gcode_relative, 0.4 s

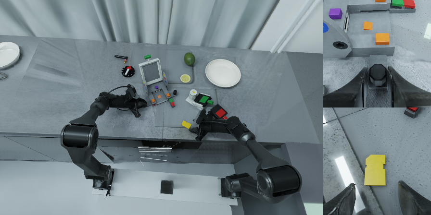R 244 -112 25, 27 61 -74, 91 -41 0, 47. L 350 142 29, 35 -68 -64, -89 -46 0, 18. Camera -115 28 873, 47 2 -88, 6 -100 1

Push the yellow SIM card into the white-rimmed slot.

T1 G91 G1 X0.2 Y0.0 Z-0.5 A-0.3 B0.0 C0.0 S47.9
T2 G91 G1 X0.0 Y0.0 Z0.0 A0.0 B0.0 C0.0 S0.0
